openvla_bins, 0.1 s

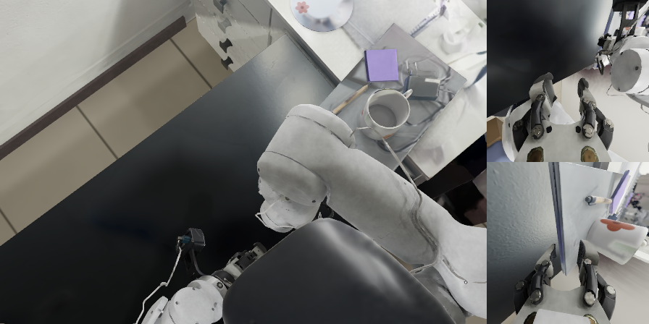R 214 -20 1226, 51 -41 76, 43 -65 -63, 41. L 21 191 1111, 49 -31 81, 49 -67 -55, 43. Camera 1206, 0 -23 -97

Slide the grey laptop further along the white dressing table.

129 127 128 128 128 128 84 128 128 128 128 128 128 94
